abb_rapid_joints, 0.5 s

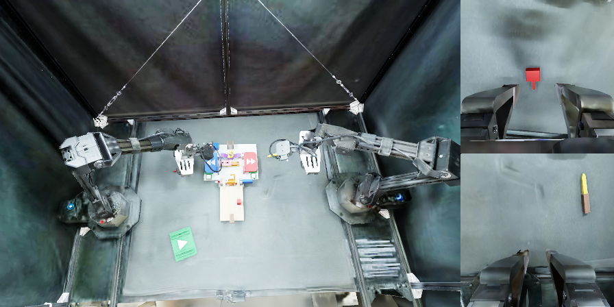R joints -27 -22 36 1 75 -24, 100 -265 152, 0 0 -100, 100 -5 0, 21. L joints 29 14 24 5 68 14, 160 212 38, -5 26 -97, -98 -18 0, 43. Camera -269 8 1036, 44 -1 -90, -5 -100 -2
T_ROB_R: MoveAbsJ [-27.3,-22.0,36.2,1.1,75.1,-23.7], vmax, fine, tool0;
T_ROB_R: g_MoveTo 20.7;
T_ROB_L: MoveAbsJ [28.5,13.7,23.6,5.1,68.0,14.0], vmax, fine, tool0;
T_ROB_L: g_MoveTo 42.7;

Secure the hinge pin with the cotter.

T_ROB_R: g_MoveTo 20.8;
T_ROB_L: MoveAbsJ [29.4,15.2,24.7,5.3,65.4,14.4], vmax, fine, tool0;
T_ROB_L: g_MoveTo 43.9;
